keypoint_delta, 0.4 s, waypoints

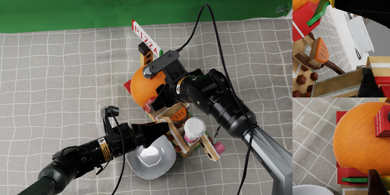R 47 777 343, -31 87 39, 79 0 62, 26. L 33 771 244, 91 11 41, 27 -90 -35, 31. Camera 929, 0 92 38, 100 0 0

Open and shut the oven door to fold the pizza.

R500508501511500508489500491 L500500500496512504503488495
